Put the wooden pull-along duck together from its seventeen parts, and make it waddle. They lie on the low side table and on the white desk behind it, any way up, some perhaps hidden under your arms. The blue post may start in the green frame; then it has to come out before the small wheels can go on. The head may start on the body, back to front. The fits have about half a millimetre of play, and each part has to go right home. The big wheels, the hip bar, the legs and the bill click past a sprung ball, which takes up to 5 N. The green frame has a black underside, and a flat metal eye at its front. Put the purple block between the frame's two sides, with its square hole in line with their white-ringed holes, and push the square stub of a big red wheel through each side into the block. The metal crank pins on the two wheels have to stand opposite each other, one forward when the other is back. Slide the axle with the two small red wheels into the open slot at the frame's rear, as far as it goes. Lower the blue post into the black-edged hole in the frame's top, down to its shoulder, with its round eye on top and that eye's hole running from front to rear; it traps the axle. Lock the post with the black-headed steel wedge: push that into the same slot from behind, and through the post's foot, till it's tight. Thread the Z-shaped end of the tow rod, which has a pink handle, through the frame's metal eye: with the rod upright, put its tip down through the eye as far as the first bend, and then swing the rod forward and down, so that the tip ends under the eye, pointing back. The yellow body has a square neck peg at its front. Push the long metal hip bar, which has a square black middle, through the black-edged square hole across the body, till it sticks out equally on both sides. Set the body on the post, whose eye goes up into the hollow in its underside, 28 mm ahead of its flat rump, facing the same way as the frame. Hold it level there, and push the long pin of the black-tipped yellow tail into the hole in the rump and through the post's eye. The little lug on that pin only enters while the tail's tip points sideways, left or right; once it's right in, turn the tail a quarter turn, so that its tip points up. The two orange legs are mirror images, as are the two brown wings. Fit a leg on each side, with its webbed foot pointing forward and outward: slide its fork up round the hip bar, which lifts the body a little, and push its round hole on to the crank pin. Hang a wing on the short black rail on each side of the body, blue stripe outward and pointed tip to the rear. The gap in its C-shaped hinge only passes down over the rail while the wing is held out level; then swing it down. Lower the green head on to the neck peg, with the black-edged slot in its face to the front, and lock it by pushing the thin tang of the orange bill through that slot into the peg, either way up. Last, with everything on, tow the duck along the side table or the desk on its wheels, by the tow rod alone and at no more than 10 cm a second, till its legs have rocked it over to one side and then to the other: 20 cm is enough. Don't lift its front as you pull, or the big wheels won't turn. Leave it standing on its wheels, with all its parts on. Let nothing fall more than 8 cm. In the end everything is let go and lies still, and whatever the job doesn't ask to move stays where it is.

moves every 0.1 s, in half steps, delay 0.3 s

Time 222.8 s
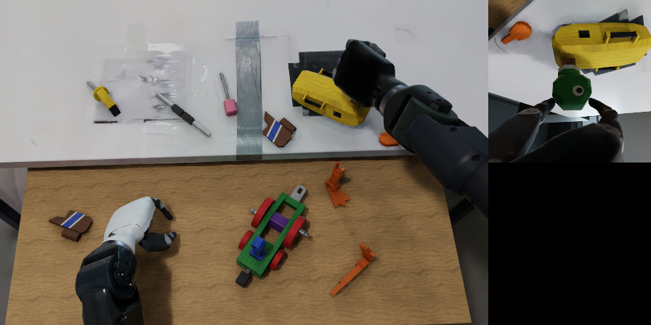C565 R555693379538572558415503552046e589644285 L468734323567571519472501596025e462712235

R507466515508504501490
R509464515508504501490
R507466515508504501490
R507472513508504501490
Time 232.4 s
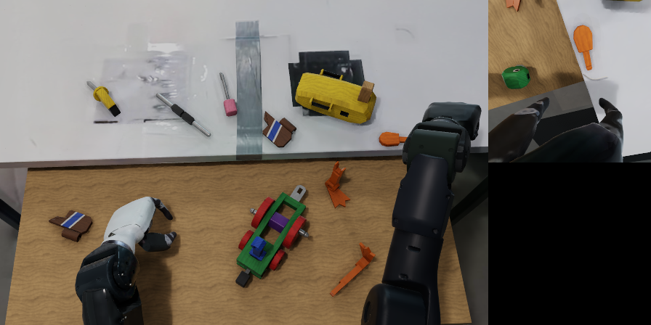C565 R586708354519598493532501595068e554684274 L468734323567571519472501596026e462712235

R454480550510502525500
R457482543508502523500
R451484544510502521500
R445488544510502521500
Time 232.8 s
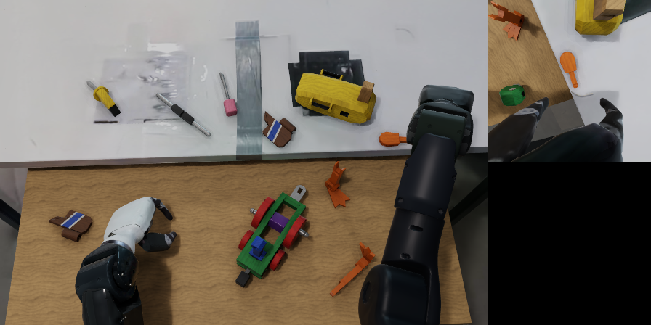C565 R580706362503600498533501594069e553678279 L468734323567571519472501596026e462712235

R441494541508502521500
R462492525505500514500
R467496519503500510500
R469502518503502510500
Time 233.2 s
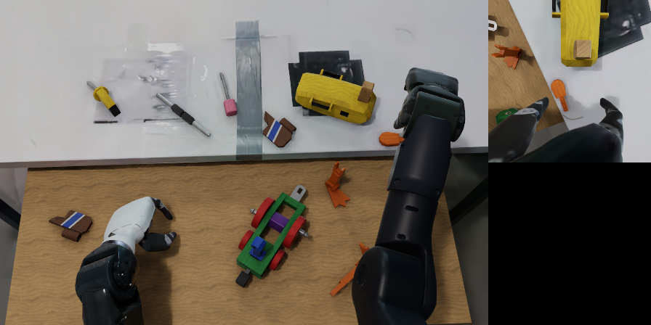C565 R572704370489599504535500594069e551673283 L468734323567571519472501596026e462712235

R465504517503500510500
R469502514503500508500
R477500512502502506500
R481500510
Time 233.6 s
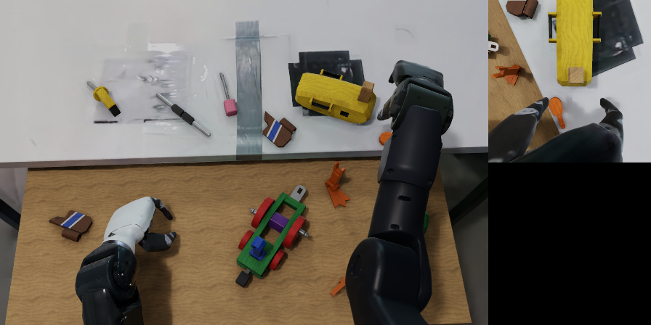C565 R566704374482598506535500594069e548670285 L468734323567571519472501596026e462712235

R483500509502500506500
R483500509502500506500
R485500509e484488505
R485500507500500504500e484488505
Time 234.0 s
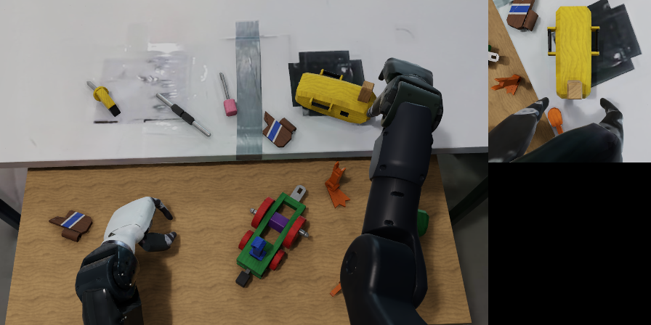C565 R562705375479597508536500593069e547668286 L468734323567571519472501596026e462712235

R485496507
R490496505
R496496502
hold
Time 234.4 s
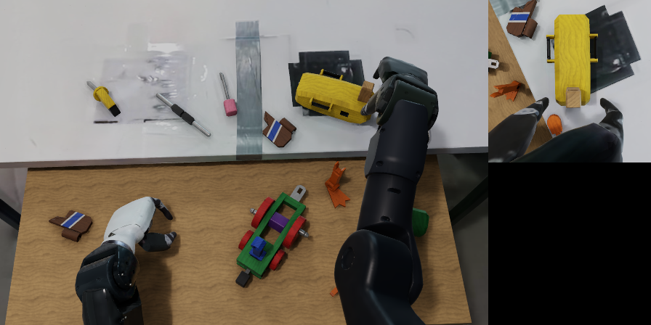C565 R559705377476597508537501593069e545667287 L468734323567571519472501596026e462712235

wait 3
R500514502
R500526502
R500532498
R500528498
R500524498
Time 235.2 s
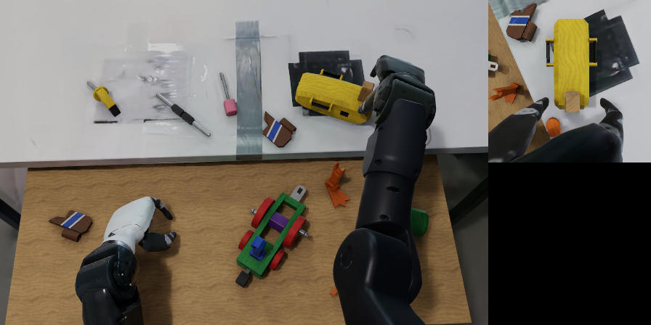C565 R558706377476597509536500593069e545666287 L468734323567571519472501596026e462712235

R500522498
R500520498
R502514498
R504514498
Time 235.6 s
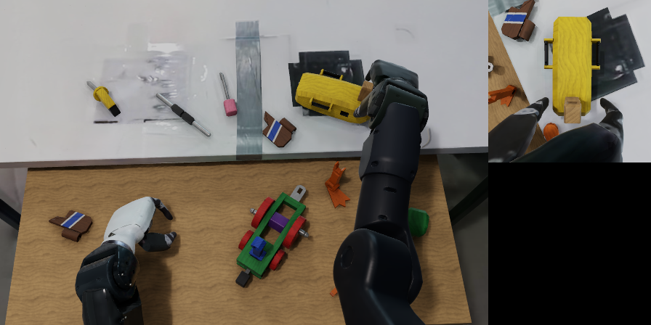C565 R557710378476597509535500594069e545666287 L468734323567571519472501596026e462712235

R502516500
R504512500
R504508498
R506500500
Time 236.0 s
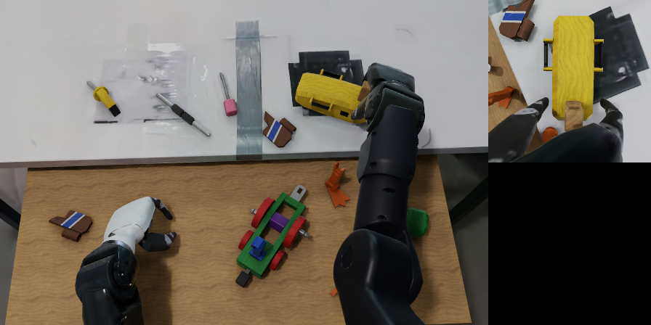C565 R556712378476597509534500594070e545667287 L468734323567571519472501596026e462712235

R506500500502502500460
R506500500502502500460
R504502500500502500460
R504502500500502500460
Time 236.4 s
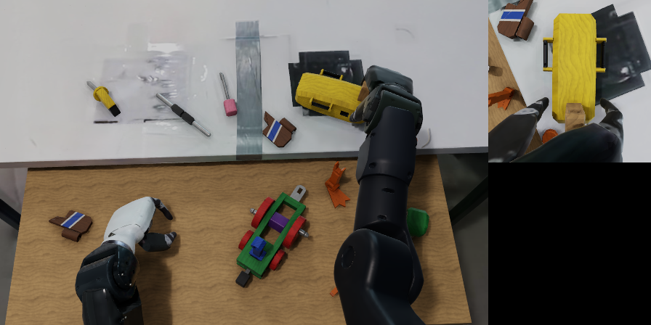C565 R556713378476597508534500594062e545667287 L468734323567571519472501596026e462712235

R504500500500502500460
hold
hold
hold
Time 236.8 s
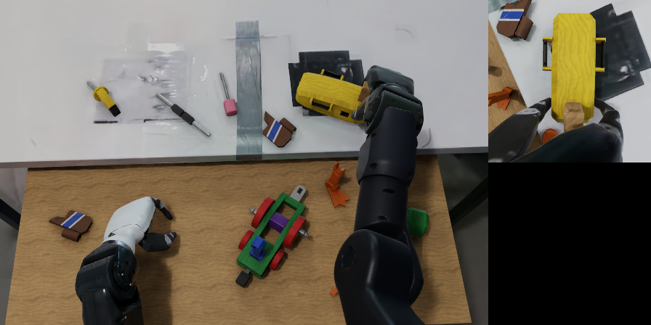C565 R556713378476597509535500594055e545667287 L468734323567571519472501596026e462712235

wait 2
L503486516503506516500
L509472533506514530500
L515462545509520533500
L516458549511520533500
L514466545511518535500
L514468545511520535500
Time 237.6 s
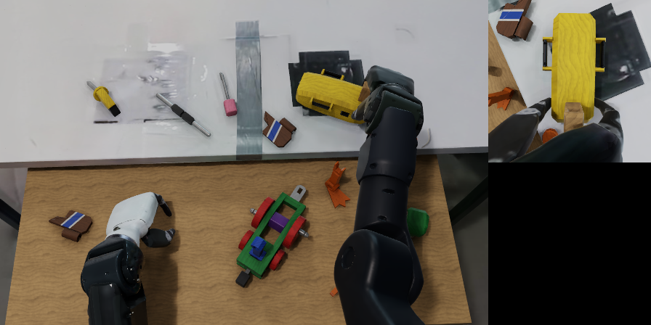C565 R557713378475597509535500594055e545667287 L468732326559579517477496597026e461711238

L514470545511520535500
L510470547511518535500
L512472545509518535500
L514472545509520535500
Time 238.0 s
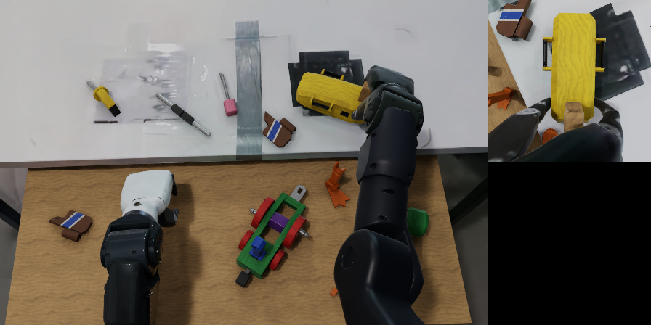C565 R557713378475597509535500594055e545667287 L470727334540590516491487599026e459709246

L514474545511520535505
L512474545511520535505
L510478545509518535500
L510476545509518535500
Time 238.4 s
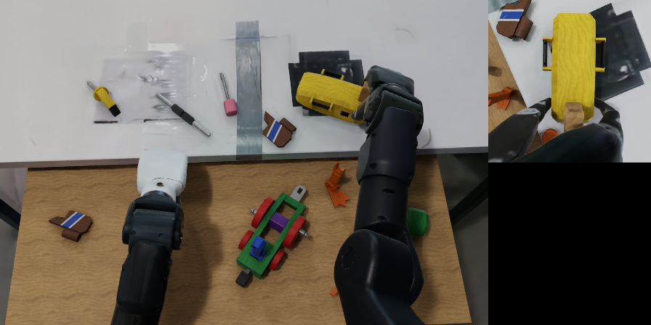C565 R557713378475597509535500594055e545667287 L472723341520597517507482598026e458706253

L512478545509518535500
L512478545511518537500
L509480543509518537500
L511482543509520535500
